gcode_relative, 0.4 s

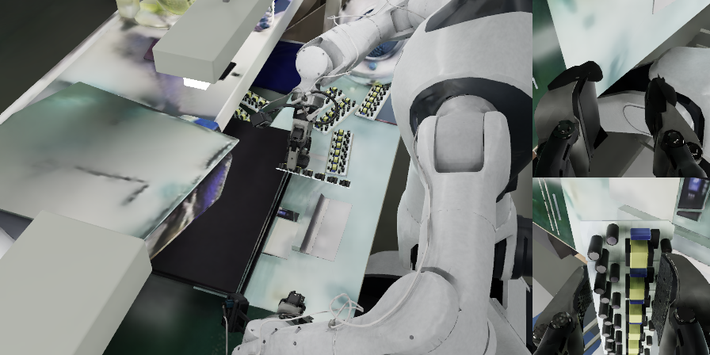R 325 4 150, 0 67 -75, 0 -75 -67, 43. L 214 335 99, 0 -79 -62, -1 -62 79, 27. Camera 90 878 1044, 23 -66 -72, -94 -33 0

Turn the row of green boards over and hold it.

T1 G91 G1 X0.0 Y0.0 Z0.0 A0.0 B0.0 C0.0 S0.1
T2 G91 G1 X1.2 Y-44.9 Z14.1 A0.5 B-0.2 C0.0 S28.0
